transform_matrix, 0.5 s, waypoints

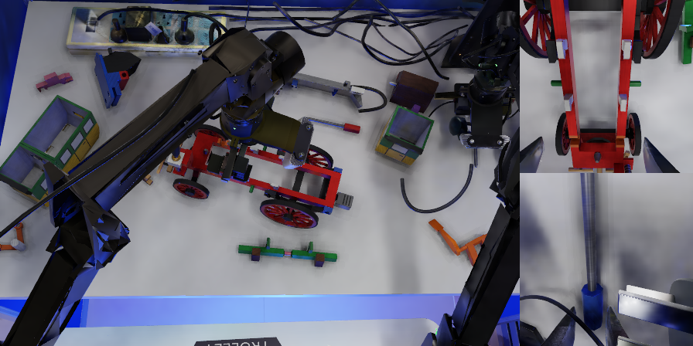R 462 -475 19, 8 -26 -96, 16 95 -25, 25. L 335 -15 128, 0 -1 -100, -95 32 0, 78. Camera -4 10 856, 38 -7 -92, -4 -100 6
right matrix: -0.983 0.163 0.083 0.462 0.136 0.955 -0.265 -0.475 -0.123 -0.249 -0.961 0.019; gripper: 0.025
left matrix: -0.315 -0.949 0.000 0.335 -0.949 0.315 -0.013 -0.015 0.012 -0.004 -1.000 0.128; gripper: 0.078

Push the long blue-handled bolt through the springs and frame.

right matrix: -0.983 0.163 0.083 0.462 0.135 0.952 -0.274 -0.475 -0.124 -0.258 -0.958 0.019; gripper: 0.000
left matrix: -0.315 -0.949 0.000 0.334 -0.949 0.315 -0.024 -0.016 0.023 -0.007 -1.000 0.130; gripper: 0.074
